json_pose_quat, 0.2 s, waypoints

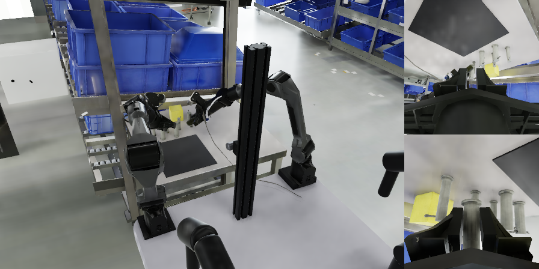R 418 2 60, 51 51 -69, -76 65 -8, 19. L 237 188 177, 46 -46 -76, 69 72 -2, 15. Camera -811 448 870, 77 -31 -56, -38 -93 0
{"right": {"position": [0.418, 0.002, 0.060], "rotation": [0.372, -0.396, 0.829, 0.132], "gripper": 0.019}, "left": {"position": [0.237, 0.188, 0.177], "rotation": [0.321, 0.347, 0.870, -0.137], "gripper": 0.015}}

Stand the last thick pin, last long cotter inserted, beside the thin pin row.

{"right": {"position": [0.405, 0.013, 0.048], "rotation": [0.349, -0.412, 0.824, 0.168], "gripper": 0.000}, "left": {"position": [0.241, 0.192, 0.169], "rotation": [0.312, 0.348, 0.875, -0.126], "gripper": 0.016}}
